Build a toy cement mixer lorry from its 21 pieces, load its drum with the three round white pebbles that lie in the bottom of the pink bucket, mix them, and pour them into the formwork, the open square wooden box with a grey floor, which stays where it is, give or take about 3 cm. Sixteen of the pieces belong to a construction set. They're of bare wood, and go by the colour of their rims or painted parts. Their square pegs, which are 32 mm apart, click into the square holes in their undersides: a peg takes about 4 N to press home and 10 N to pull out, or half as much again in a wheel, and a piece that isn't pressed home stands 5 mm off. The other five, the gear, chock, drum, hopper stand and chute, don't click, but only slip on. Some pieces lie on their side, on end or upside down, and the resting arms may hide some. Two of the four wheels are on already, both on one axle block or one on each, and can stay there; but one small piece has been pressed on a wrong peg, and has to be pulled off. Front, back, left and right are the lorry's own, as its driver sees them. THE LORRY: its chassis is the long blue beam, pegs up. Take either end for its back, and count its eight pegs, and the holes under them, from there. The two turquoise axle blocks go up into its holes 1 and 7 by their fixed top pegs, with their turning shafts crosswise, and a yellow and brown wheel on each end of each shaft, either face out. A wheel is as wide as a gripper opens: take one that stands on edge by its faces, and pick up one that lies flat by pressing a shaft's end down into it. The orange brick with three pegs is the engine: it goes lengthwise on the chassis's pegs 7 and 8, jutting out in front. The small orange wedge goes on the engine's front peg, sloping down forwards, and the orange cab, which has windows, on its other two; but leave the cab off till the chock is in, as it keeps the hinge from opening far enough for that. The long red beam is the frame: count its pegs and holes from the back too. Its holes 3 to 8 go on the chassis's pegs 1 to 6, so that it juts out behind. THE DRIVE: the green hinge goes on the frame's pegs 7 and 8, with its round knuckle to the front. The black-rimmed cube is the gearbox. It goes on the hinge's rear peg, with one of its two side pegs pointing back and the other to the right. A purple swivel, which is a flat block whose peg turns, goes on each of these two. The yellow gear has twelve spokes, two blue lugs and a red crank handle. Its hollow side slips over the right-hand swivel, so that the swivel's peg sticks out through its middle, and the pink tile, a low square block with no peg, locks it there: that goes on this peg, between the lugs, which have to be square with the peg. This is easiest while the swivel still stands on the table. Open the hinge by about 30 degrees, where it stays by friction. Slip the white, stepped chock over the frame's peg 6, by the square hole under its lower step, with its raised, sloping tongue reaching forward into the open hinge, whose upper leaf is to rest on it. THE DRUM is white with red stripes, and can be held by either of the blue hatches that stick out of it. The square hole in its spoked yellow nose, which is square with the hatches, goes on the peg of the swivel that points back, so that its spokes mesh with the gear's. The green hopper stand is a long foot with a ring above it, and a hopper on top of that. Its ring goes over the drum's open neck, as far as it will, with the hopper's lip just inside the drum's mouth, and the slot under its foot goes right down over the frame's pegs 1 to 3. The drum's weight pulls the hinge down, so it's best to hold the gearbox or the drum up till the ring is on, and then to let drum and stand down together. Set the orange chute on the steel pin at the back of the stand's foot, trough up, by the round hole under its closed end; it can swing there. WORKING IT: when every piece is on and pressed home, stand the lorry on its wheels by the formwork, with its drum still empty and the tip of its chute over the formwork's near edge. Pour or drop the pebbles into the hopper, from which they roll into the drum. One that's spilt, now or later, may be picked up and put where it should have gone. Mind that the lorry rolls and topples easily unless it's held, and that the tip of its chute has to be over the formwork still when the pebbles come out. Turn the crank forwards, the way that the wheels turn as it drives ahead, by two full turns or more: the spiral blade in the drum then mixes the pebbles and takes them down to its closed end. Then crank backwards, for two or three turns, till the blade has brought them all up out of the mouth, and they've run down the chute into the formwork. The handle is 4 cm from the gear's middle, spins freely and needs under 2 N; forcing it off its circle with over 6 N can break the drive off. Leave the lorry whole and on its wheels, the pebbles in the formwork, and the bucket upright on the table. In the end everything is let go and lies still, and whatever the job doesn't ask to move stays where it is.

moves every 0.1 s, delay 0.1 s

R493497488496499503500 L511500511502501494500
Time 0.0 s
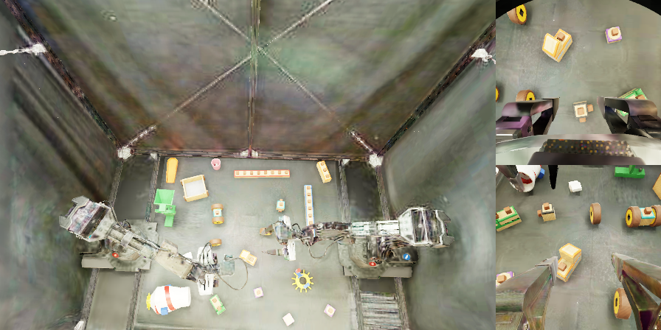C564 R517771304414551493490498600054 L479783281536593508492495600052

R487494475492497505500 L521499522503502488500
R486493472490497506500 L522498525503501487500
R482488472489499508500 L523496527504503485500
R478484472489501510500 L526494528504506482500
R476483473488503511500 L526491527504509480500
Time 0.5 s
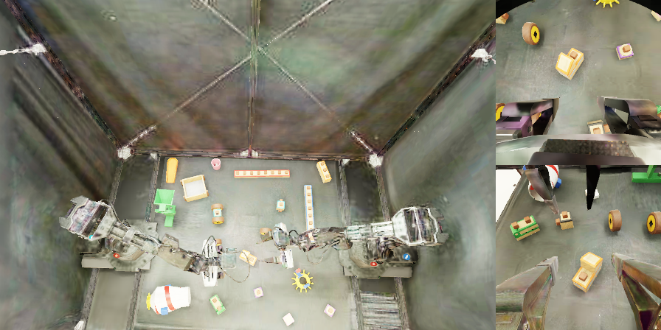C564 R513771293411543485487508599054 L488784291553584511495490599052

R476484477489505511500 L523491526504511481500
R478487485491509509500 L521496522503514483500
R480488489492511509500 L521501520501516485500
R483494494493513506500 L517510517499517489500
R485498498495515505500 L513519516498519492500
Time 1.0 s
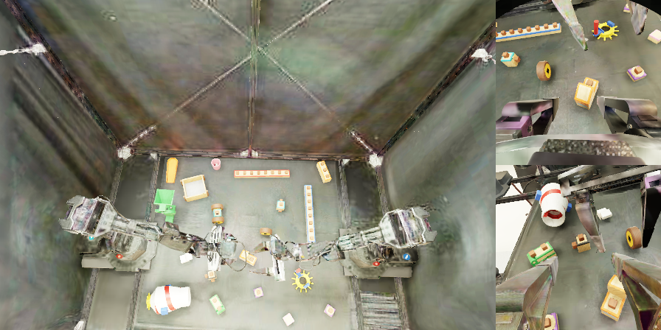C564 R505769286406532491497516599054 L497784301573568500513487598052

R490505502497517502500 L503525510495520496500
R494509505499518500500 L495527506493521499500
R500515506500518497500 L488526500492519502500
R505519507502518494500 L486525496491517503500
R510523507503518491500 L494523492493512502500
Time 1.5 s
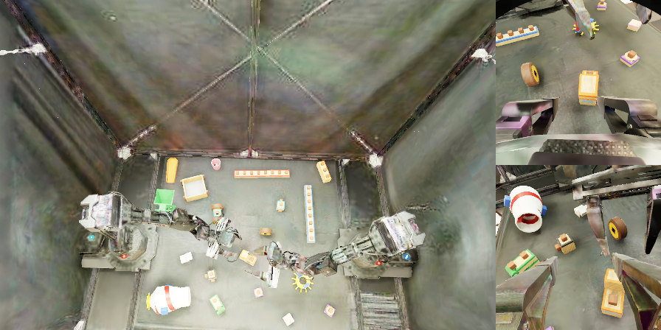C564 R505778289408537516522513597054 L496796304570565472540496591052

R513523506503516491500 L503519490495507501500
R509514503501511494500 L506511492497503500500
R507511502501509495500 L507502495
R505509502502507495500 L505497497
R505509501502506495500 L505495498
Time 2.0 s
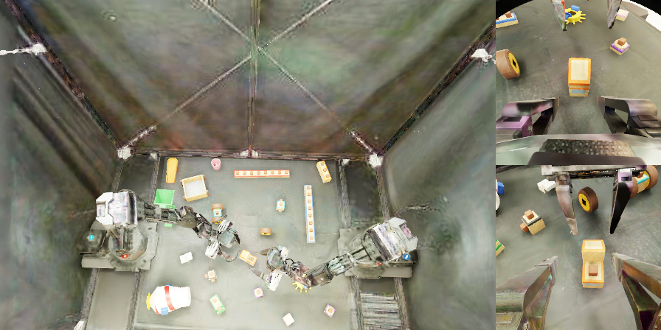C564 R510787291418547533539504592054 L495802302567565465545502589052

R503506500501505497500 L505496498
R498503500500503499500 L505496498
R494501500 L503497498
R491500501500501501500 L502498499
R491499502 L502498499
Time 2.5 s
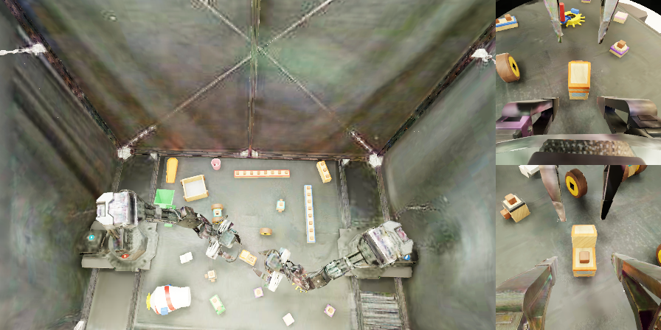C564 R512793292423551538544499590054 L497801301568564465545501589052

R491499503500501501500
R490499504
R491497503
R493495501
R494493500
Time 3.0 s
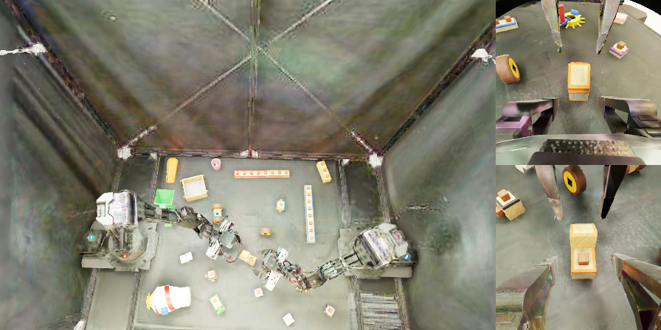C564 R511795293424552539545498589054 L497801301568564465545501589052

R494493499
R494493499
R494493499
R495494500
R497495500
R498497500
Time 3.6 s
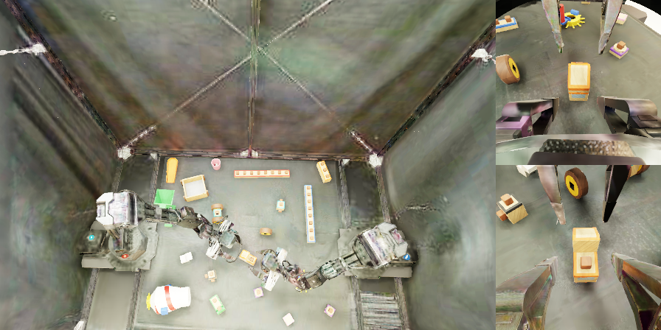C564 R510794293423551539545499590054 L497801301568564465545501589052

R499497500
R499497500
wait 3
L501502499
L504503499500501500500
L505506497
L505507496
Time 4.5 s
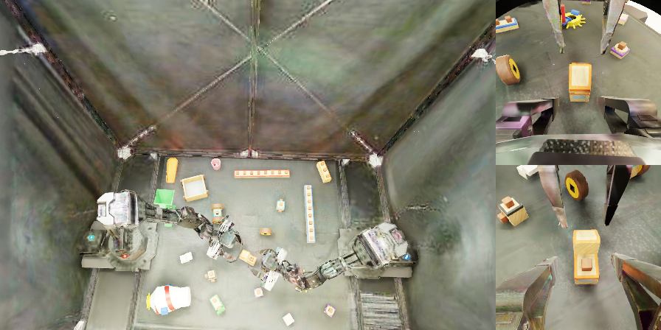C564 R509793293423551539545499589054 L498802301568564465546501589052

L505507496
L505507496
L505507496500502500500
L505507496
L505507496
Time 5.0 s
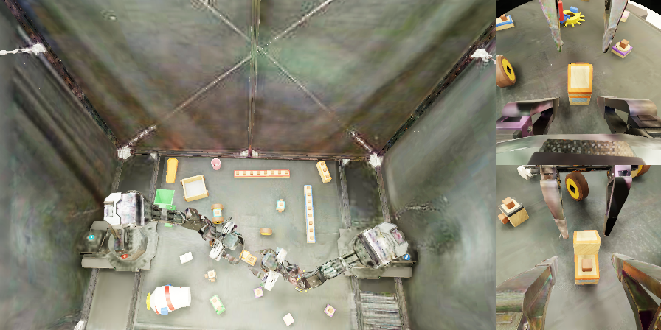C564 R509793293423551539545499589054 L500804300567564464547501588052

L505507495
L505507495
L505507495499501501500
L503505498
L501503499
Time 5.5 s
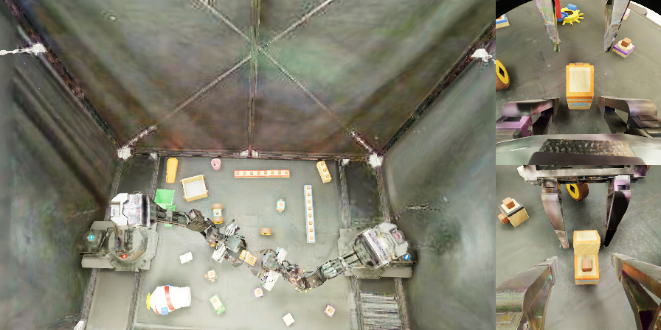C564 R509793293423551539545499589054 L502807299567565463548501588052

L499501499
hold
L499501499
hold
hold
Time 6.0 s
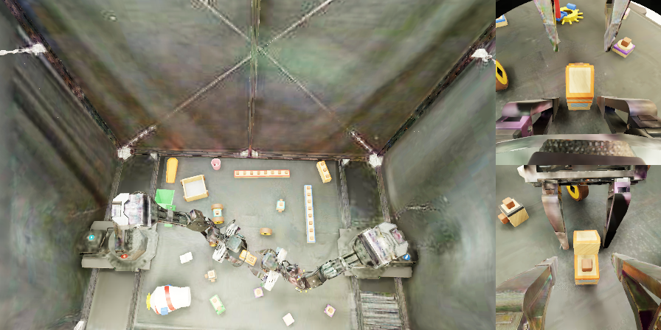C564 R509793293423551539545499589054 L502807298566565463548501588052

hold
L500501500500500500460
L500501500500500500460
L500500500500500500461
L500500500500500500470
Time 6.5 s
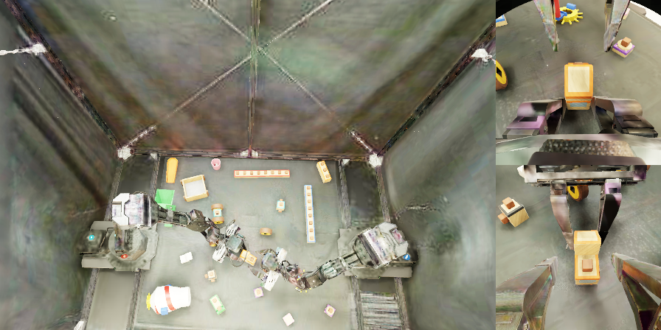C564 R509793293423551539545499589054 L502807298566565462548502588031

L500500501500500500470
L500500500500500500470
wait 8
R498501503500501499500
R496502508500503499500
R492504510500503499500
R489507509
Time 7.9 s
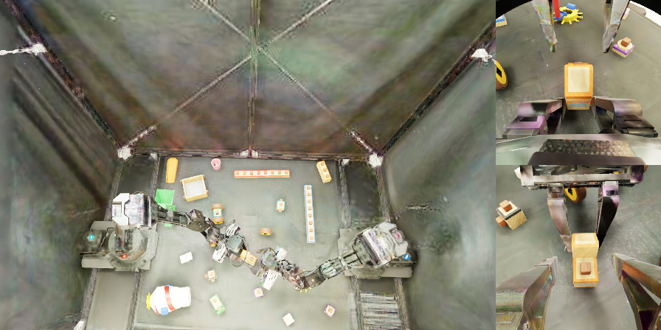C564 R508792295424551541547500588054 L502807298566565462548502588031

R489511507
R490512506
R491511504
R494510502
R495509502
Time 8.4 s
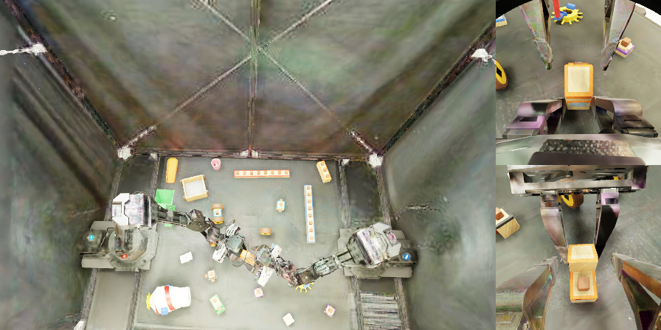C564 R504795297424551541547499588054 L502807298566565462548502588031

R494509503
R493509504
R493510504
R496509502
R498507501
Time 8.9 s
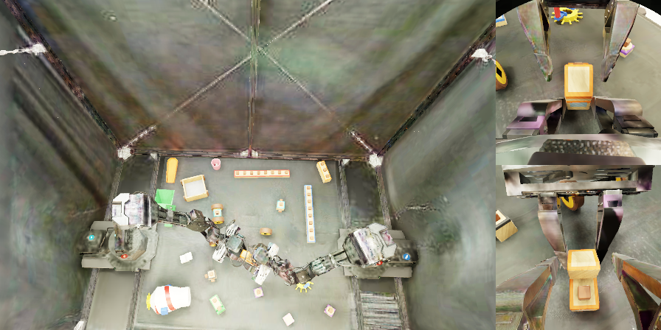C564 R502796299424551541547499588054 L502807298566565462548502588031

R499505499
R499505500
R499505499
R499505500
R500505500
R500502500
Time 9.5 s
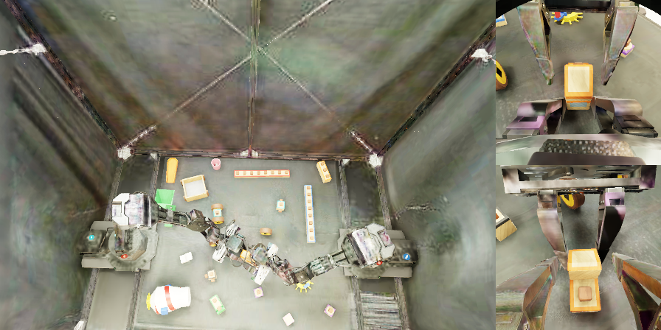C564 R502798299425552541547499588054 L502807298566565462548502588031

hold
hold
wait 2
R500500501499501500460
R500501501500500500460
R500501500500500500460
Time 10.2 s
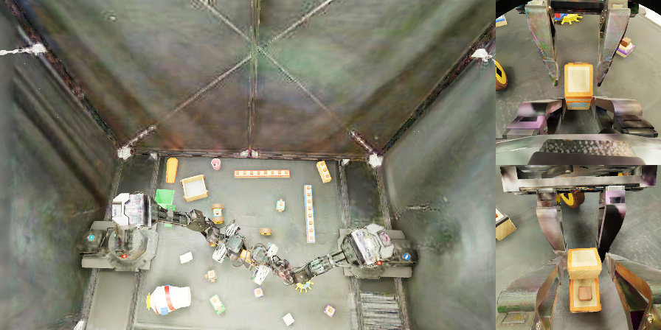C564 R502798299425552541547499588031 L502807298566565462548502588031

R500500500500500500471
R500500500500500500471
R500500499500500500471
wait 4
R500498500 L497505501501500501490
R500496501500501501490 L494510502502500503490
R499493501501500502490 L492514503503500504490
R498490500 L491517504503500505490
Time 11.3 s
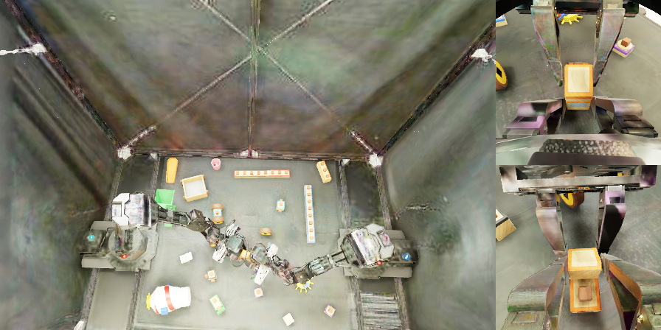C564 R502798299425552541548499588031 L502807298566565463548501588031

R497487500502500503490 L489520504503499506490
R497484501502500503490 L487523506504499507490
R496480501502500504490 L487522505504499507490
R495476501502500505490 L488521505503499506490
R494473501502500506490 L488522505503499506490
R492469501501500507490 L488521504503500506490
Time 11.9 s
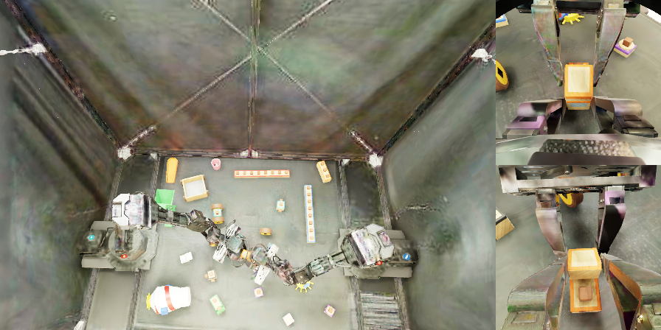C564 R502798299426552542548497588031 L503807299567565464548500588031

R491465502501501508490 L487521504503500507490
R490462502501501509490 L487521504503500507490
R490463503501501509490 L490516504502500505490
R490463502501500509490 L491512502501500504490
R490468502501500508490 L492509502500499503490
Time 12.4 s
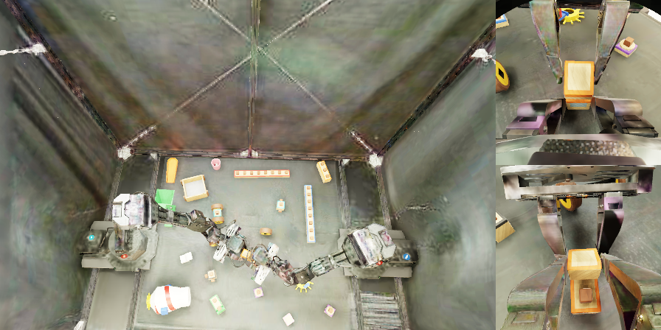C564 R502794299425550543549498587031 L503807299567565464548500588031

R495481501501500504490 L493508502
R497488500 L494506501500500502490
R498489500 L495503501499500501490
R499492499 L496501500
R500496499 L497499500499500500490
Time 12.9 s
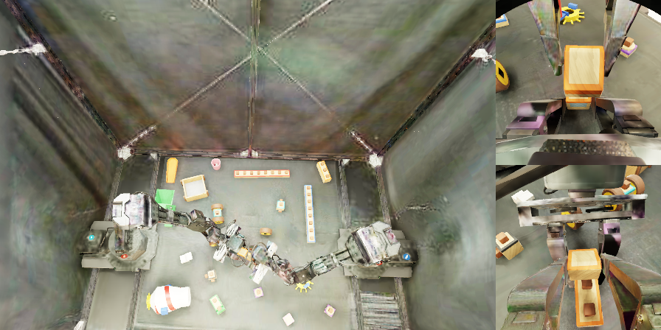C564 R500788299422545544549499587031 L503807299567565463548501588031

L497499499
L498499500
L498499500
L498498500
L497499500
L498499500
L498499500
L498499500
L499498500
hold
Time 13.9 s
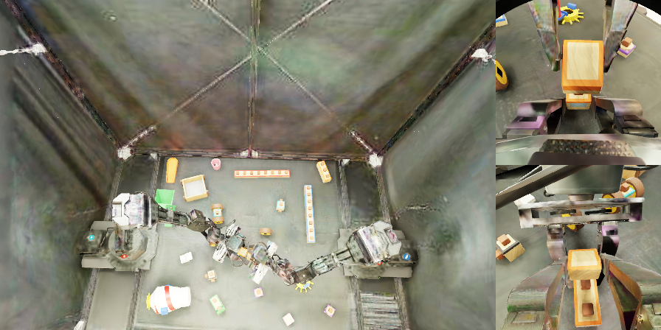C564 R500788299422545544549499587031 L502807298566565463548501588031

hold
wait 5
R507497514500502501490
R514494526500504501490
R520494537500505501490
R516497529499504500490
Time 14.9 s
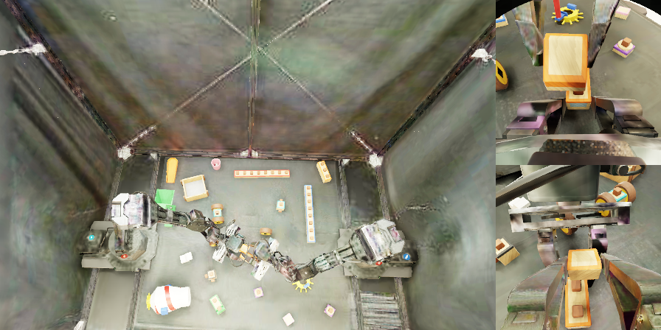C564 R503785306423544546551500586031 L502807298566565463548501588031

R518499527499504500490 L500500500500500500522
R522499528500505500490 L499501499500500500522
R527498533500506500490 L498502498500501500518
R520500526500505500490 L498502498
R521500525500505500490 L498501498
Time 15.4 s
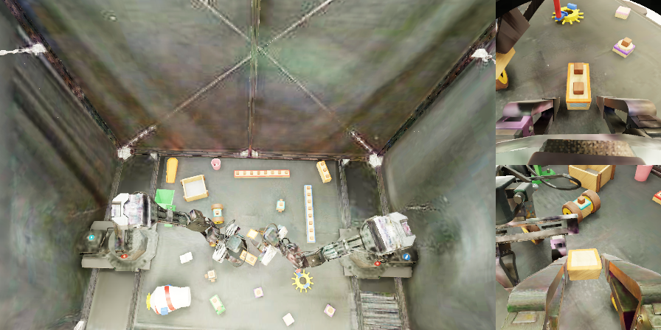C564 R509782317425543551557501582031 L502807298567565463548501588051

R525501526500505499490
R530499532500506500490
R522502523500504499490
R524504521500504499490 L495496502
R529504522500505499490 L491491505
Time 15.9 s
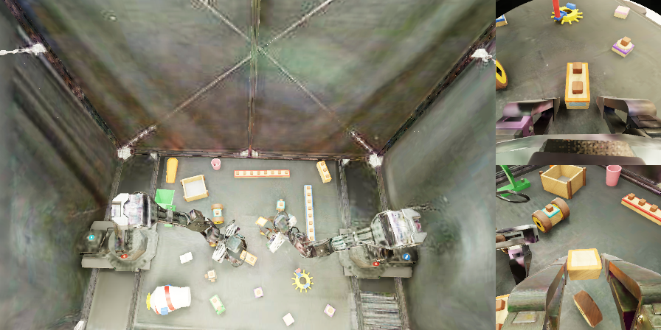C564 R518780328428541556562501579031 L502807298566565463549501587051

R535504528499506499490 L489488508
R525504520499505499490 L492492507
R526506518499504499490 L494491507501498500500
R532507518500505499490 L495490509503497500500
R538507524500507499490 L494488512504495499500
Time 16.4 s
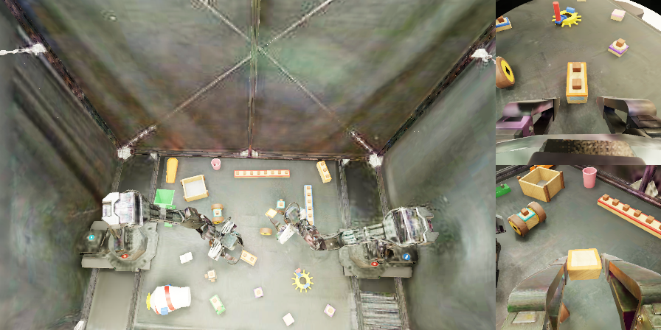C564 R529778336431540561567502574031 L498802300567565463549500587051

R528507517500505499490 L497492510503496500500
R529508516499505499490 L499489511505495499500
R534509516499505498490 L502485513507493498500
R541510520499507498490 L503481513509492497500
R529510514499505498490 L502488507506495498500
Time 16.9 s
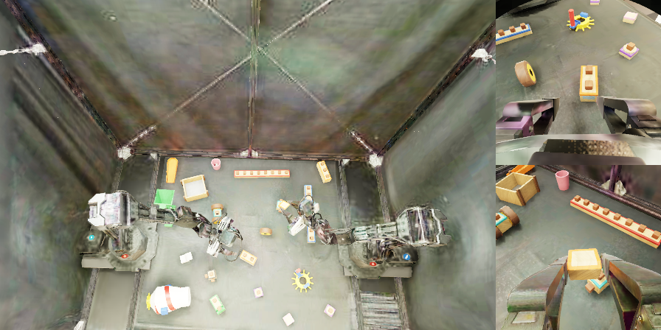C564 R542778344436539566572503569031 L498796306571565474541491591051

R525511517499505498490 L500485508507494498500
R526511524499506499490 L499480512508490498500
R527511526499508498490 L499479512508490498500
R521510530499508498490 L495480512508491498500
R516510533498507498490 L493479514508490499500
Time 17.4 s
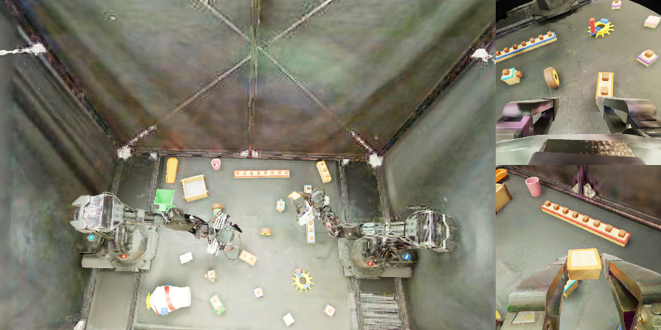C564 R552778354441537572579504562031 L498787311576564491529479593051

R515511539498508497490 L491476514508489499500
R515511540498508497490 L488476513507488499500
R515510539497507497490 L485476514506488500500
R517511539497507497490 L482477514506488501500
R512510527497505497490 L487486508503491501500
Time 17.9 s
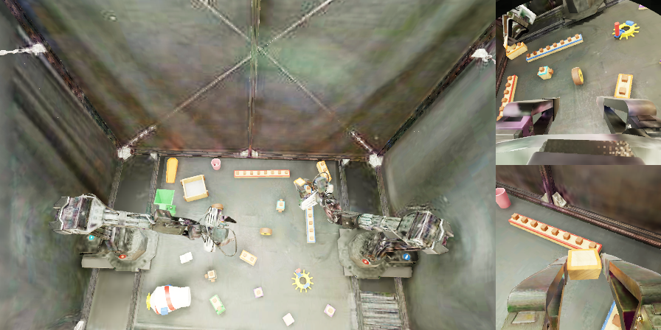C564 R560778372451538578586504551031 L492774318577562514511466593051

R514512525497505497490 L484487507502491501500
R518513527497506497490 L478487508502489502500
R525513534496508498490 L473482510503487502500
R518512524496506498490 L481490506502492503500
R520513522496506497490 L479492507501492504500
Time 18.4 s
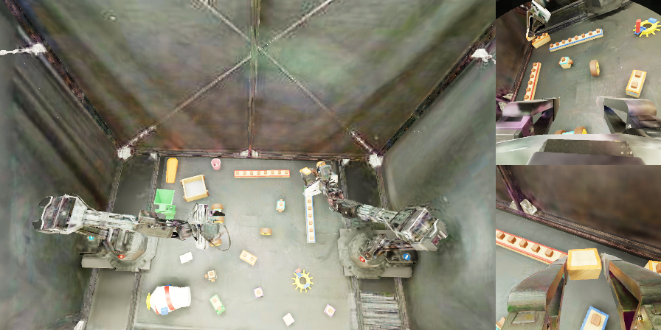C564 R567780383458540581590503544031 L484767322574562527498463593051

R522514524496506497490 L473492509501490505500
R530515530495508497490 L467490509501489505500
R523514521496506498490 L478496505501493504500
R523514519496506498490 L477498507499493506500
R527515520495506498490 L471499511498492509500
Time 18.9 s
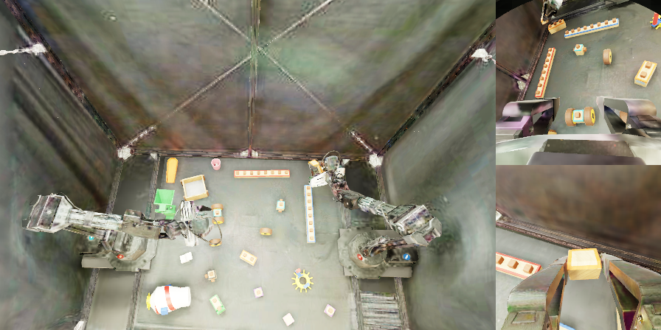C564 R576782393466544583593502537031 L471762325566565537486462592051

R534516524494508498490 L466498513497490510500
R532518521495508498490 L463499511495491511500
R526520516496506498490 L461500508493492512500
R520520512496505498490 L465499505493493511500
R514522507497503499490 L466500498491496511500
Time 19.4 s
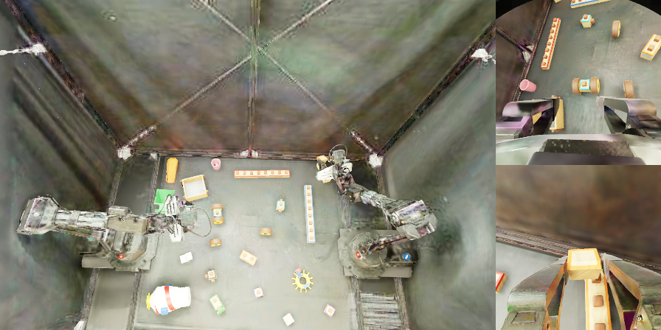C564 R588786401475548584596500529031 L456761329553576538483466592051

R508525503497502500490 L465500492489499511500
R504525500497502500490 L470499491490500510500
R504520498497502500490 L472498487490502509500
R503515497497501500490 L475497483489504509500
R503513497497501500490 L477497484490504508500
